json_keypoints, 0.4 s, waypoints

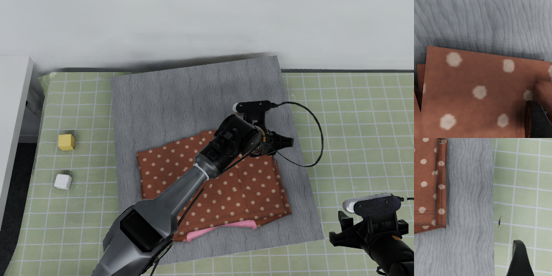R 252 -269 216, 59 11 -80, 19 -98 0, 43. L 435 -117 124, 24 -41 -88, -12 -91 39, 12. Camera 91 23 1005, 38 1 -93, 3 -100 0
{"right": {"points": [181.3, -282.7, 312.3, 245.8, -238.5, 216.0, 257.7, -300.2, 216.2]}, "left": {"points": [405.5, -67.4, 229.1, 432.5, -131.3, 130.0, 436.5, -102.3, 117.5]}}

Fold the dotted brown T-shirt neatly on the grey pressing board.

{"right": {"points": [181.4, -282.8, 312.3, 245.7, -238.0, 216.0, 257.8, -300.7, 216.0]}, "left": {"points": [378.4, -44.0, 275.8, 431.9, -103.9, 186.0, 429.0, -87.2, 175.4]}}
